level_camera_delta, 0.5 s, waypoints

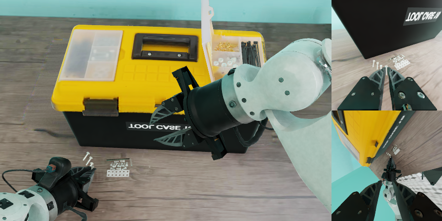R -15 538 402, -72 67 16, 43 62 -66, 28. L -163 765 458, 43 52 74, 87 -1 -49, 4. Camera 784, 0 77 64, 100 0 0

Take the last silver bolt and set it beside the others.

R500500500500500500499 L500503504500499502496
